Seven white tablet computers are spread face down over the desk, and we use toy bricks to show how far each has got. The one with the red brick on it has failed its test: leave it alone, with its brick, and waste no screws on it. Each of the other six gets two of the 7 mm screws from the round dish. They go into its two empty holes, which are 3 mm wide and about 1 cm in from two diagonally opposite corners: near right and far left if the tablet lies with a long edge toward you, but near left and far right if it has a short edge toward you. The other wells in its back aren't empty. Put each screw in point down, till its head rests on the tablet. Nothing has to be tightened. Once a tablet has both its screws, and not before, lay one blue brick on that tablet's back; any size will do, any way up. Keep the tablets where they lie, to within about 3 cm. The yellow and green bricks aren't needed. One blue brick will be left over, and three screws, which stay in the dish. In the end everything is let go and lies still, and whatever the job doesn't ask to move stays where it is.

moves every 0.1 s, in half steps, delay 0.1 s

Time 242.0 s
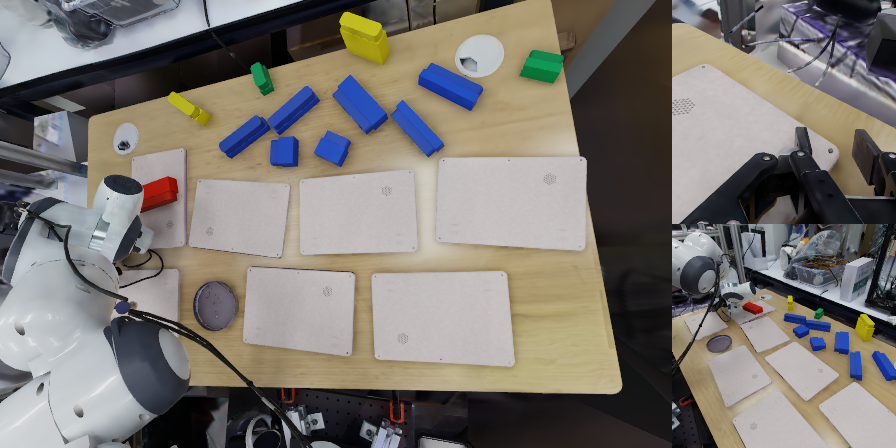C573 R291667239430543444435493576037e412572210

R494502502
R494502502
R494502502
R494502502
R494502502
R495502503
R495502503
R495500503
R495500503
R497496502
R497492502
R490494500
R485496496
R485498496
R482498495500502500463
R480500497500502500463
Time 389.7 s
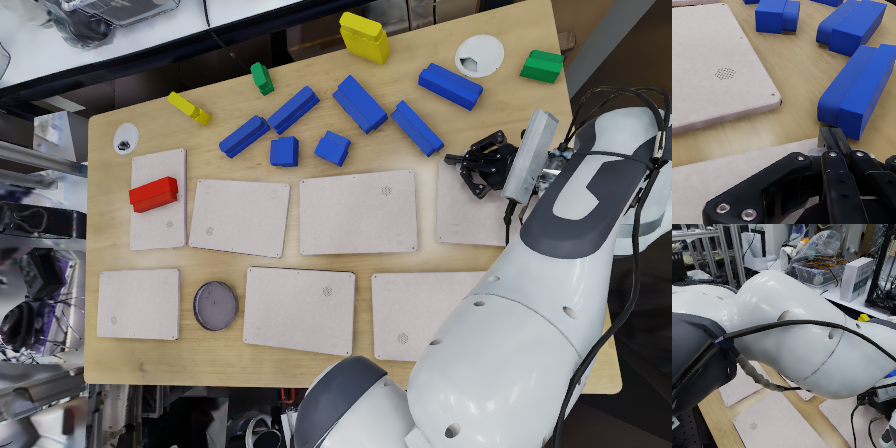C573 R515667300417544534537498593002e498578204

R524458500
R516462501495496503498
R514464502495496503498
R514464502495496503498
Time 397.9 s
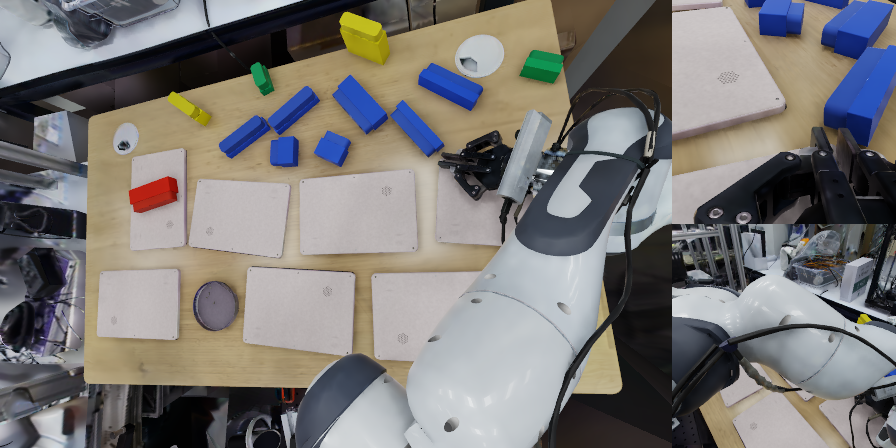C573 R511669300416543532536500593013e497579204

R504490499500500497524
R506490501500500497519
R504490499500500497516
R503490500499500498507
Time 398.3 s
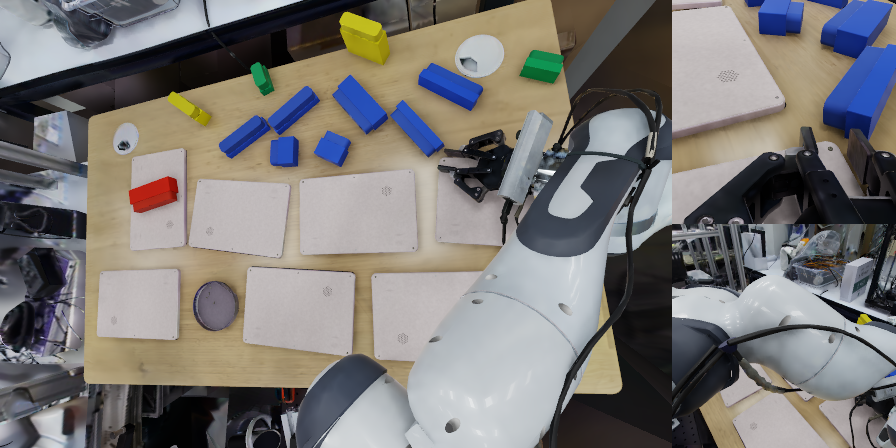C573 R512669300416543532536500593036e498579204

R501490502
R501488502
R501490502
R500490500
R499492498
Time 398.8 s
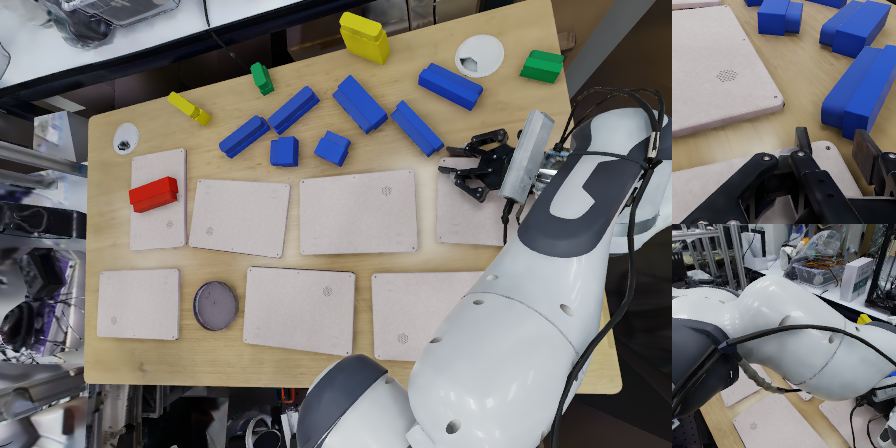C573 R512668301416543533536499593037e498579204

R499494498
R498494497
R498494497
R496494498
R496496498
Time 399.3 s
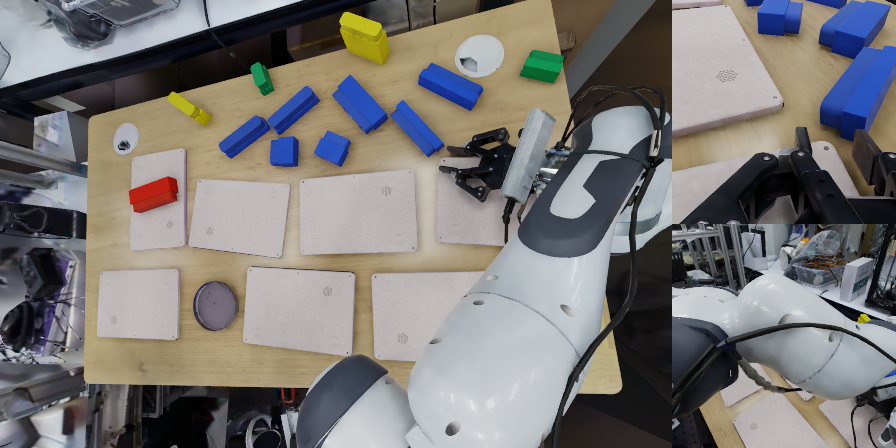C573 R513668301416544532536500593037e498578204

R496498498
R495500496
R497502495
hold
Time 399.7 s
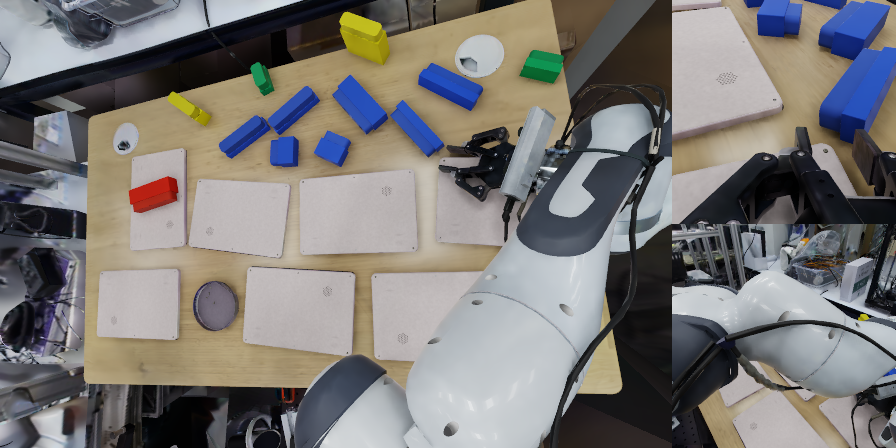C573 R512668300416544532536501593037e497578204

hold
hold
hold
hold
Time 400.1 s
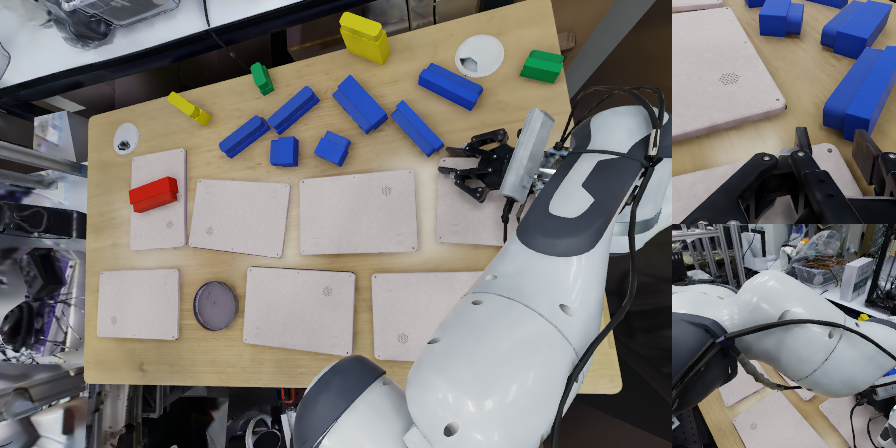C573 R512667300416544532536501593037e497577204

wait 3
R498488501503498498500
R498476501505498497500
R485462493509494489500
R473454482512490479500
R444452466517484468500
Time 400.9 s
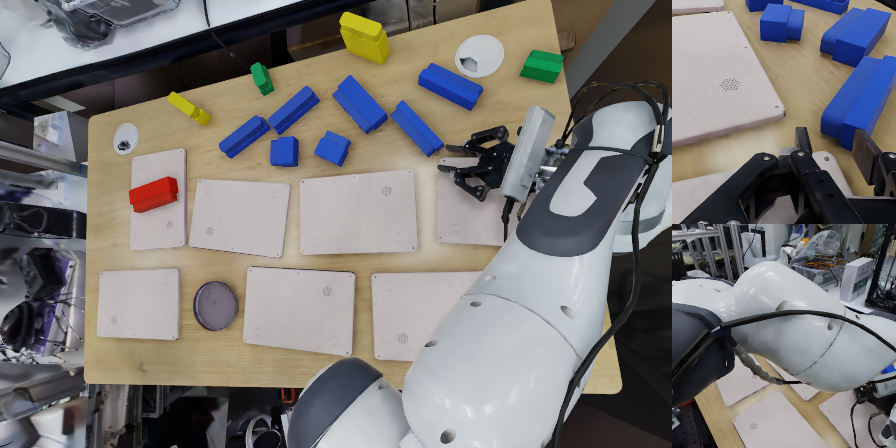C573 R511664300417545532534496594037e494571204

R418452450520480462500
R388458432522476458500
R370462416523474457500
R354468400523472457500
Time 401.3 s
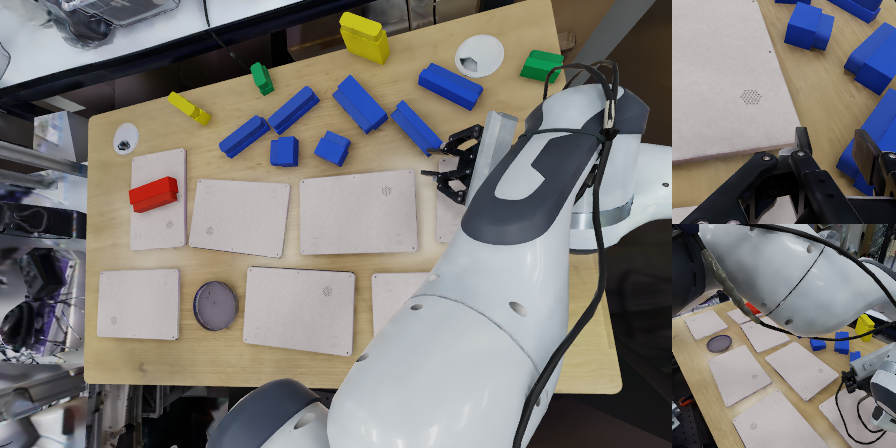C573 R497658294425560527518479596037e481550202

R347472390522472458500
R344476383522470458500
R343478381520468459500
R343478381520466459500
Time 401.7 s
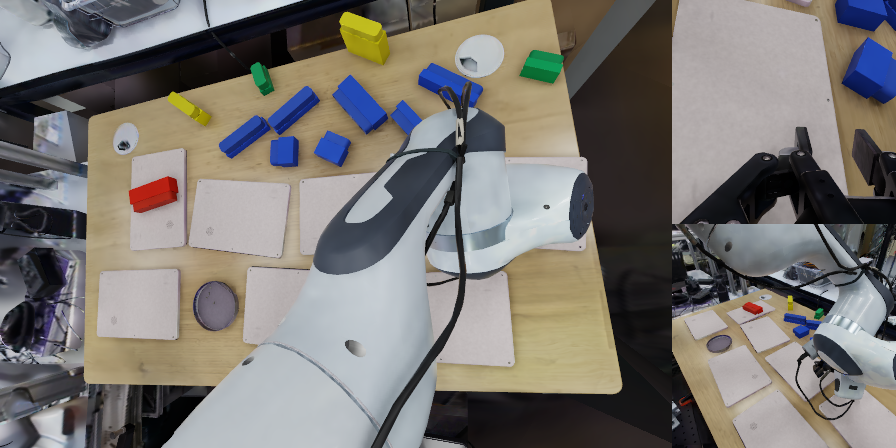C573 R473657280435572522497468595037e465530192

R343478385518466460500
R344480390518464460500
R345480391518464460500
R347482395517462461500
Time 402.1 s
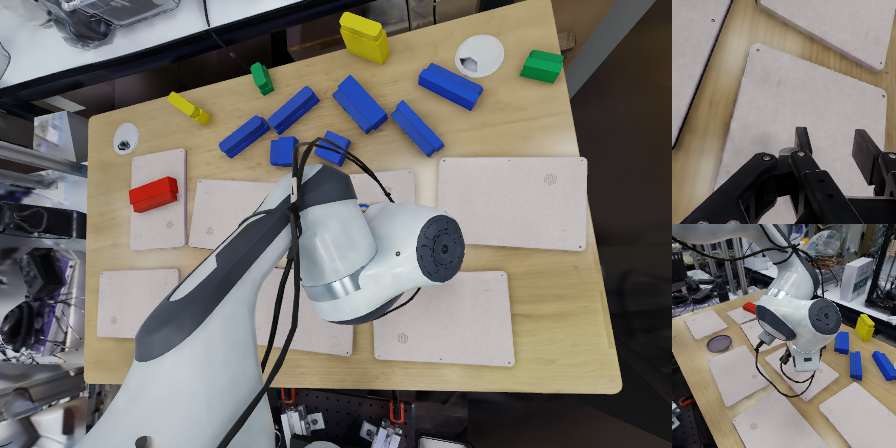C573 R451656266445582517476465590037e454519179

R350484398515460462500
R352486404514460461500
R352488408512460462500
R353490413511460463500
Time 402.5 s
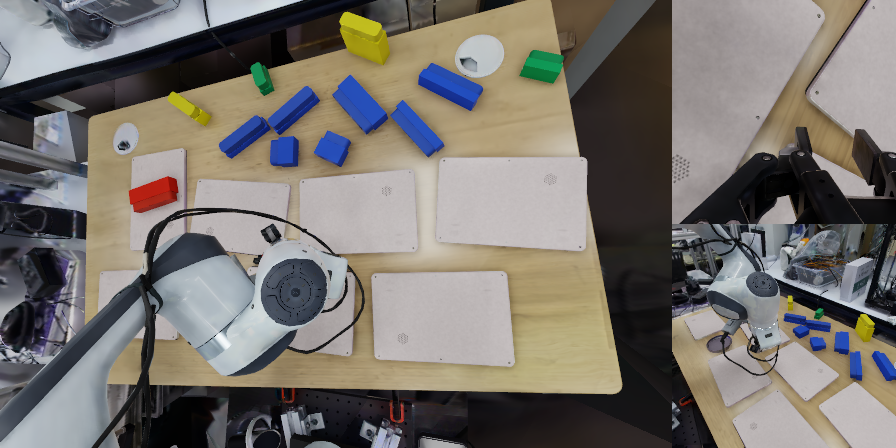C573 R426656250459590511449468580037e446513165

R352490418507460465500
R359494425507462468500
R361498432505462469500
R371504439504462470500
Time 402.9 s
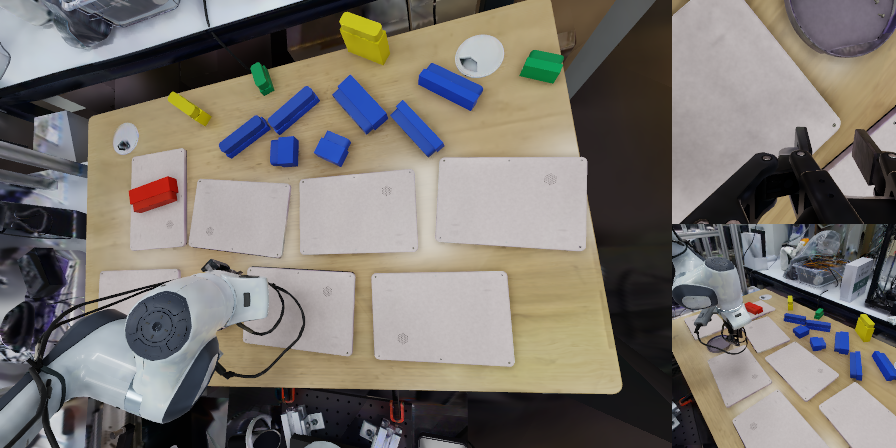C573 R402657233476597504424479562037e440511157

R376508446502464472500
R388514456500464476500
R396520463498466477500
R415528477493470480500
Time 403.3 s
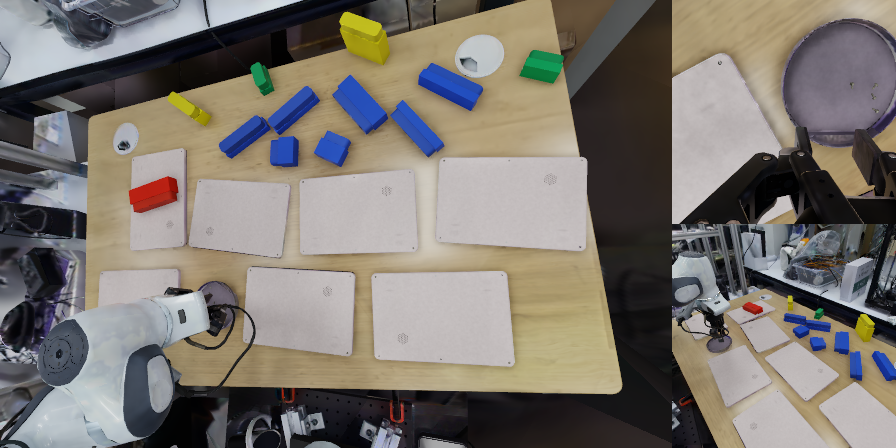C573 R388658224489599502412489545037e437511156

R428534487490476483500
R446534504491484487500
R456536511491488491500
R465532517493494493500
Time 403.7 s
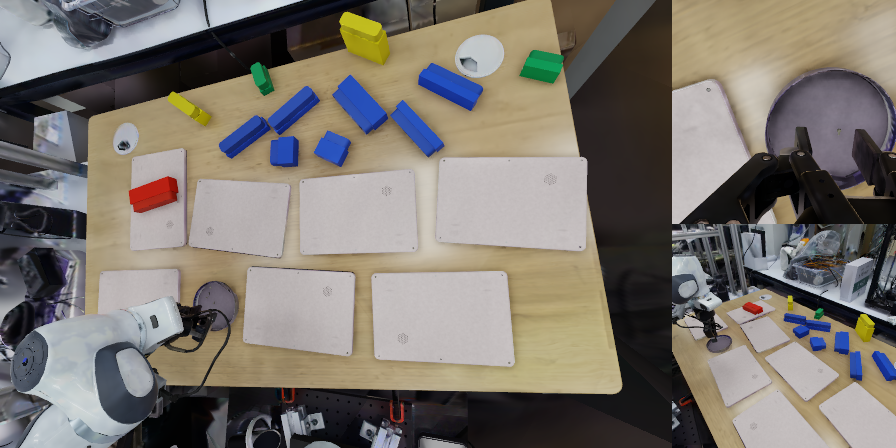C573 R382663220497600499406498533037e433512160

R471528518492498496500
R474522518493500497500
R477516519
R479510519
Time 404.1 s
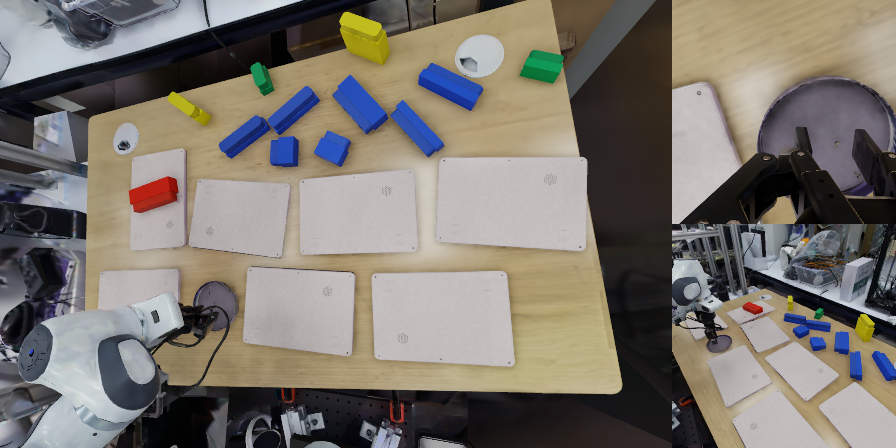C573 R381665219499600497405500531037e432514164

R481506521
R481504521
R481504521
R482504520
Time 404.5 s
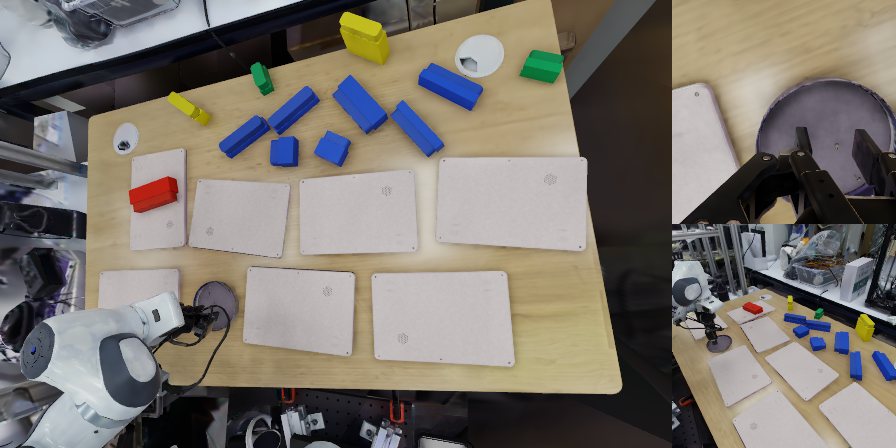C573 R380665219499600497405500531037e431514165

R484504519
R488504514
R494504509
R499502506
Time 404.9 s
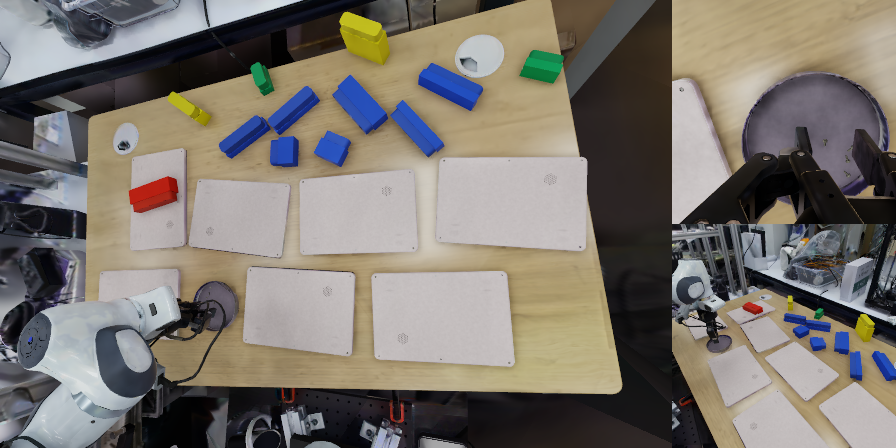C573 R378666222499600496405500532037e430515167

hold
R504498499
R503496498
R503496498
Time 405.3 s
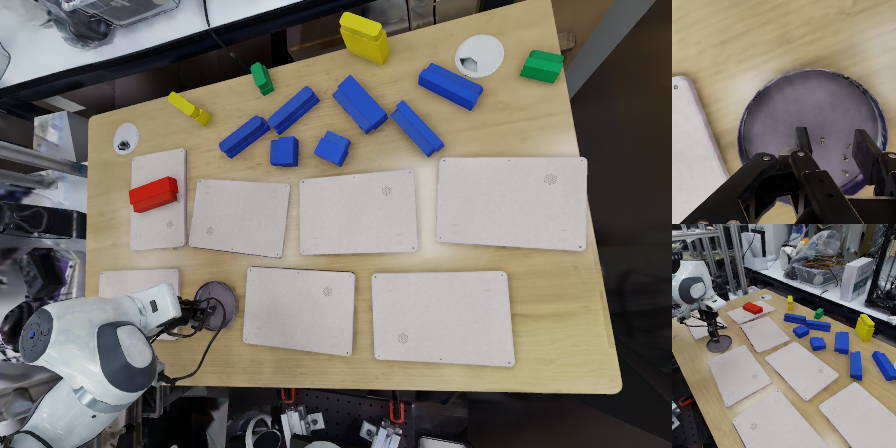C573 R378667222499600496405500532037e430515168

R503496498
R503496498
R503496498
R503496498
R503496498
R503502498502500499479
R503508498502500499479
R503512498502500499482
R502516499501500502492
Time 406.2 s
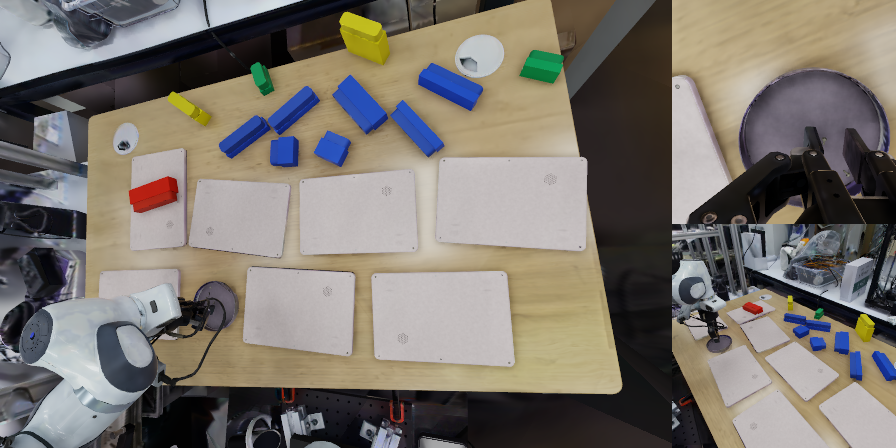C573 R378667222500600496405501532015e430516168

R498520501
R497522502
R495522503
R493524505
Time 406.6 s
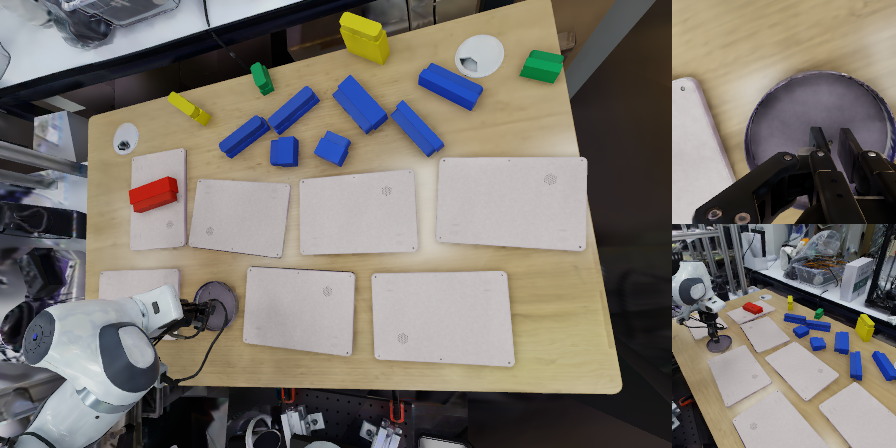C573 R379668221500600496405502532016e430516168

R491522504
R491522504
R491520504
R491520504
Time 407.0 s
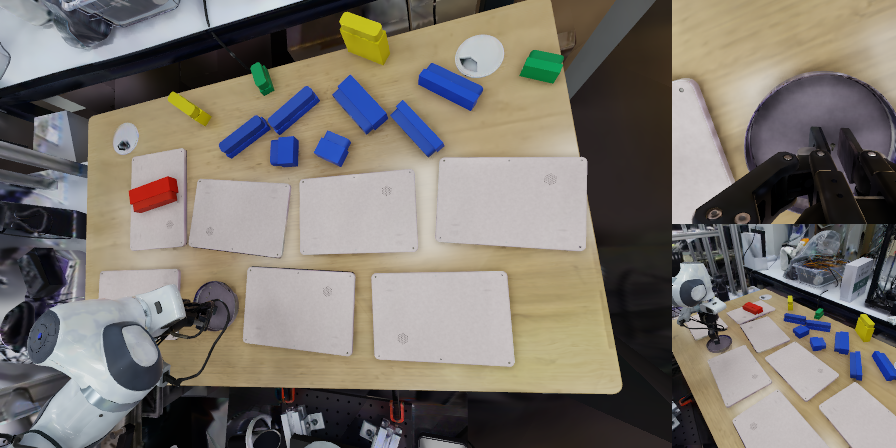C573 R379669221500600496405502532016e430516169

R492518506
R490518507
R489518505
R489518505
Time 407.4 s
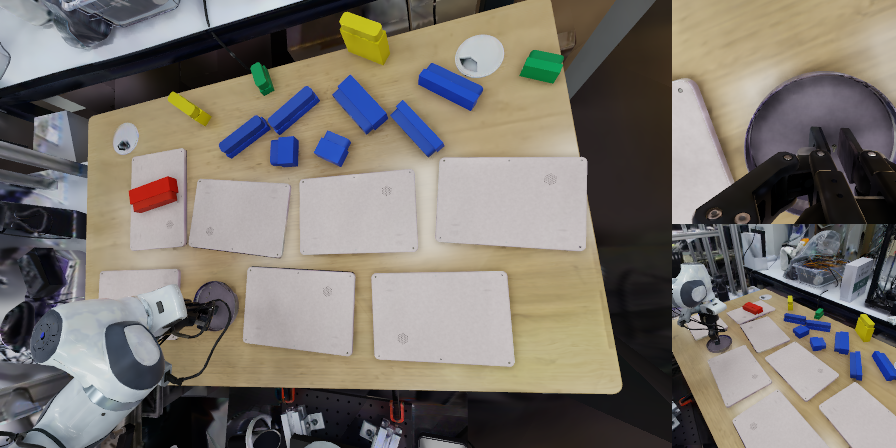C573 R380670221500600496405502532016e429516170

R489518505
R489518505
R489518505502502503494
R489518505502502503494
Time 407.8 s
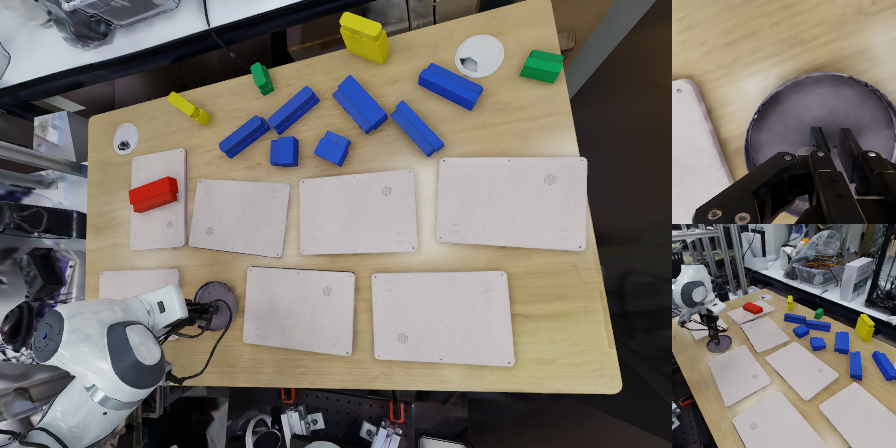C573 R380670221500600496405502532012e429517170

R489516505
R490514502
R490512502
R490510502
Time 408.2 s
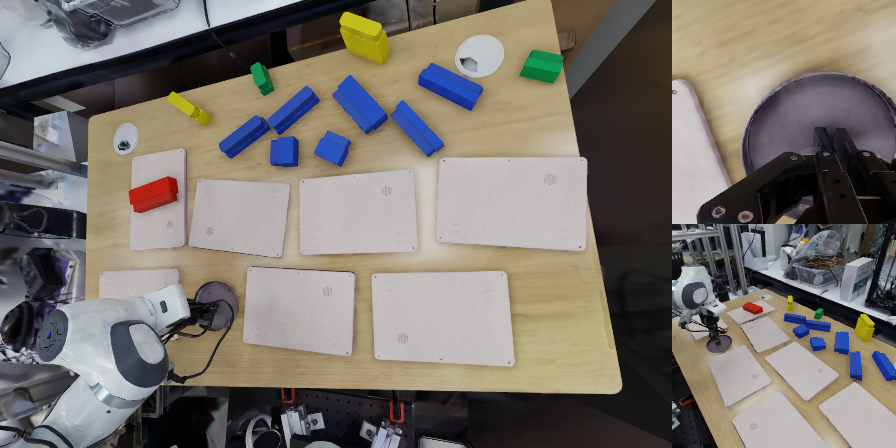C573 R379671222500600496405501532010e429517171

R491508501
R494508502
R497506502
R498502504
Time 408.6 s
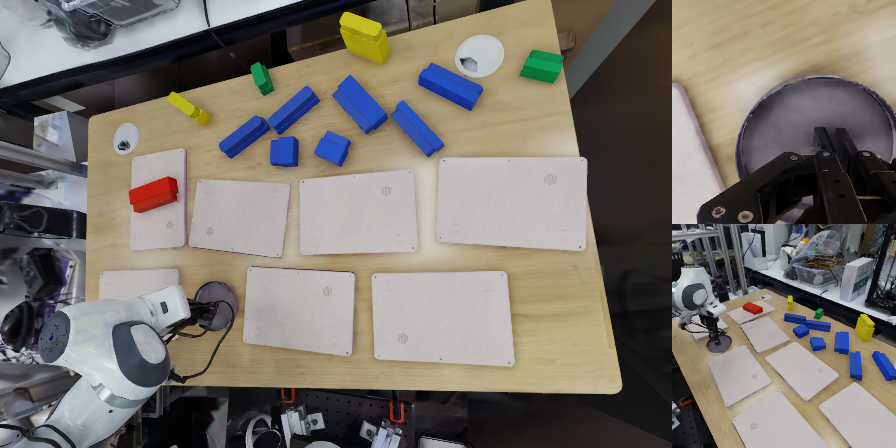C573 R378672221499600497405500532009e428518172

R498502504
R498502504
R498502504
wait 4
R500502500499500498490
R500502500499500498490
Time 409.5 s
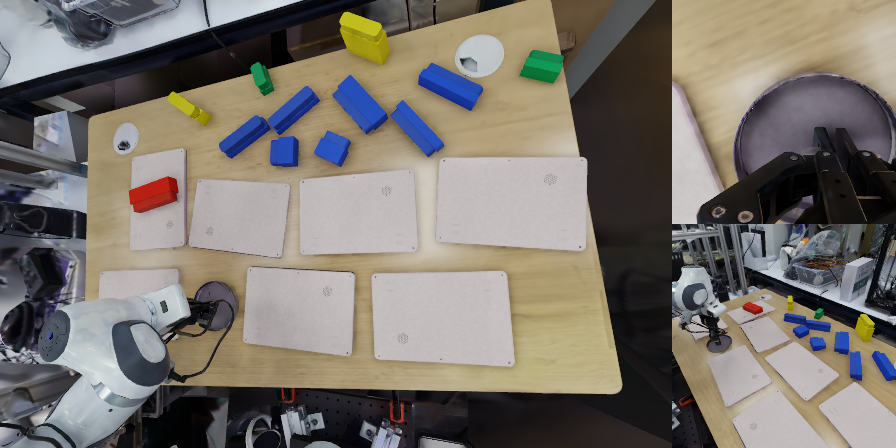C573 R378672222499600497405500533005e428518172

R502502499499500498493
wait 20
R503488498
R503474498499498498498
R518450502494492495498
R534428503490486490498
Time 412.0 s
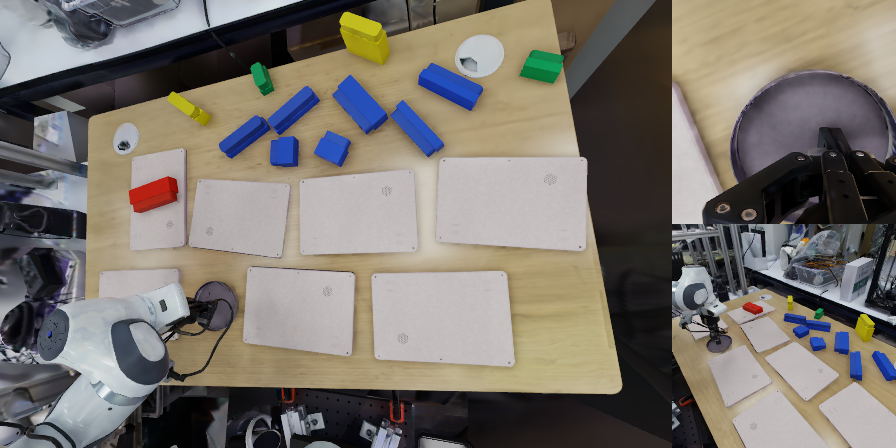C573 R378672223500600496405501532002e429517171

R577410509484476484498
R615400514480470482498
R652406518476468483498
R672416518473466482498
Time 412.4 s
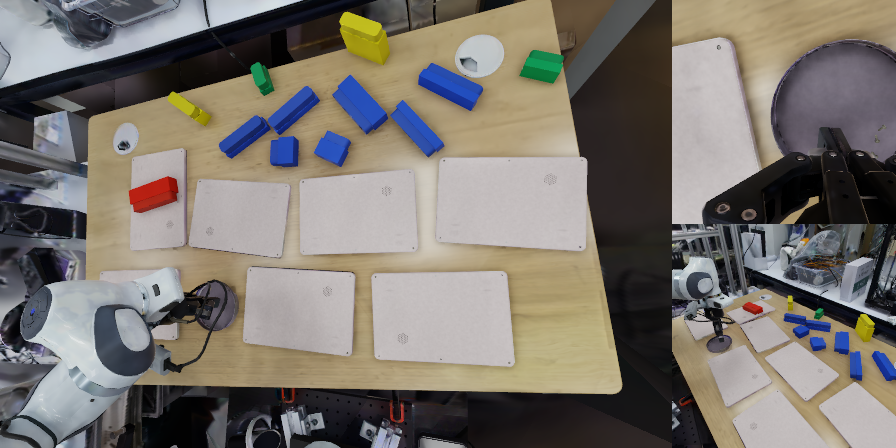C573 R391663227510599488403512520002e433515168

R684430517472466485498
R685442516472466485498
R686450518474468487498
R684454517474468487498
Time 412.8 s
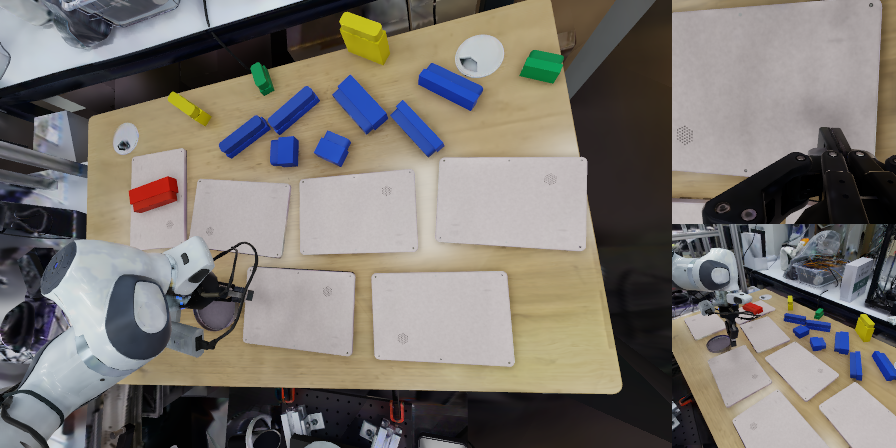C573 R419656233521595478403522503002e439513166

R680458520472468488498
R679462521470470489498
R677468525470472492498
R676474528470472492498
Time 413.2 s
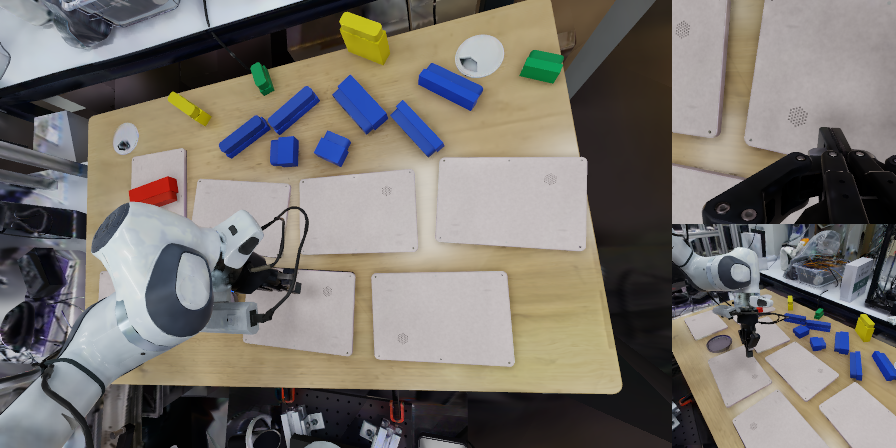C573 R451652239533589469406529485002e444514170

R674480529468472493498
R673484530468474493498
R671486531467474494498
R671486534465476495498
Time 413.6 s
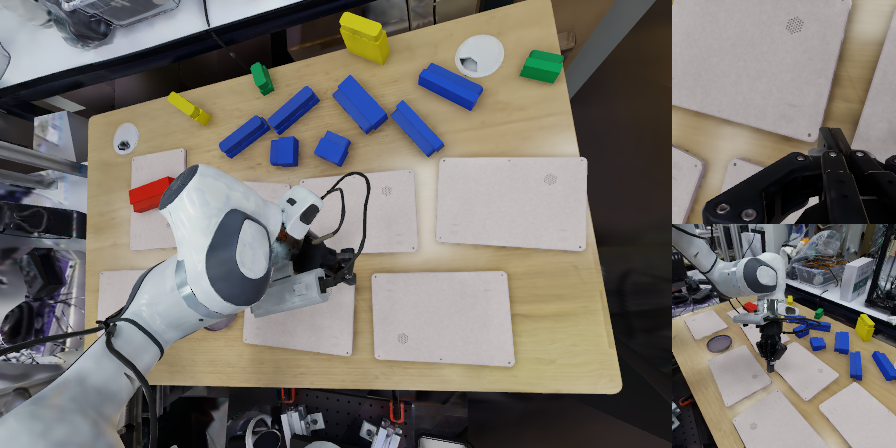C573 R480651244542582462410531469002e449518178

R672488535465476495498
R671488538463476497498
R671492538463478497498
R671494541462478498498
